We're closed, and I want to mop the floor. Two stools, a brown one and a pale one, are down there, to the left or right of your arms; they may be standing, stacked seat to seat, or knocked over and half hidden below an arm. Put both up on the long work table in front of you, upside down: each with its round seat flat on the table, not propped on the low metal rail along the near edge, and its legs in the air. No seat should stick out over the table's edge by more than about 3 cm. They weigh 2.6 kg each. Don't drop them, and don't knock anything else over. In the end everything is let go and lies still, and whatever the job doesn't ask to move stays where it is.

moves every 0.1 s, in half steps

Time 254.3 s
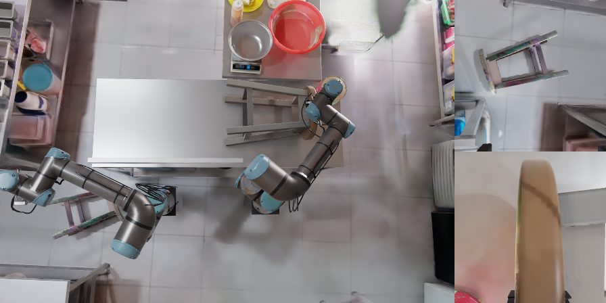C581 R637919371500600500400500499034 L302885267480598499402480499087

R512518501
R512516503
R510512503
R508512502500500502490
R508510502
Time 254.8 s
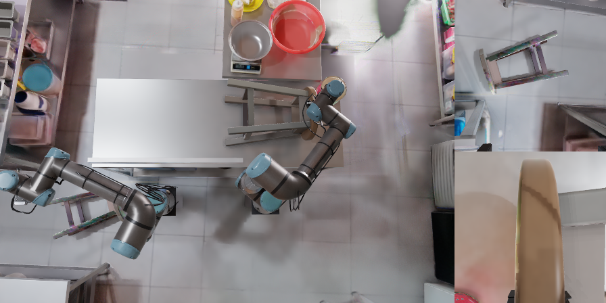C581 R638921371499600500400499498034 L302885267480598499402480499087

R508510500
R508510500500500504490
R508510500
R508510500
R506510502
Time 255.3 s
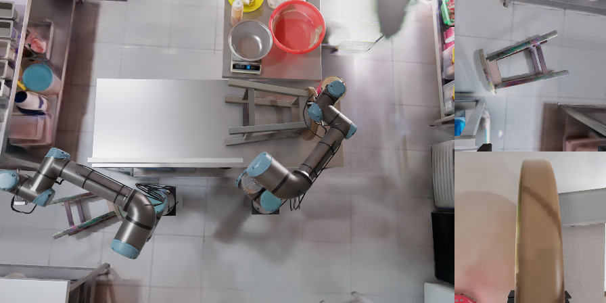C581 R639922371497600500400497498034 L302885267480598499402480499087

R506508500
R506508500
R506508500
R506510502500500502490
R506510502
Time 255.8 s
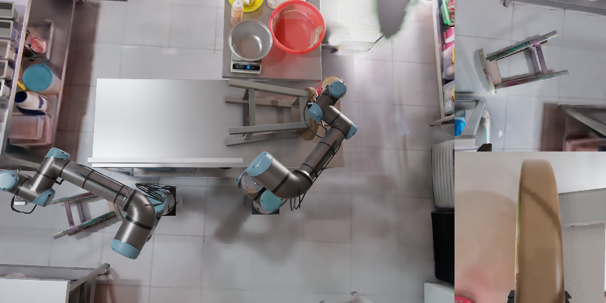C581 R639923371497600500400497498034 L302885267480598499402480499087

R506510502
R506508502
R504506500500500502540
R504506500500500502540
R502504500500500502540
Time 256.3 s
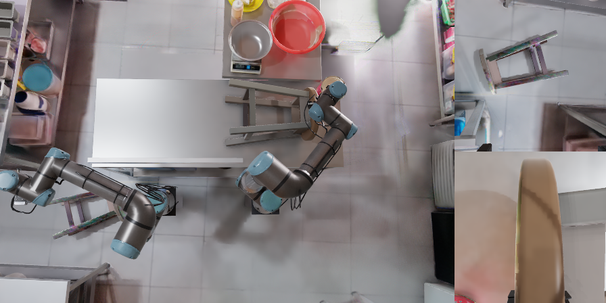C581 R640924372496600500400496498039 L302885267480598499402480499087

R502504500498500502540
R500504500498500502540
R500502500498500502528
R500502500500500500514
R500500500500500500514
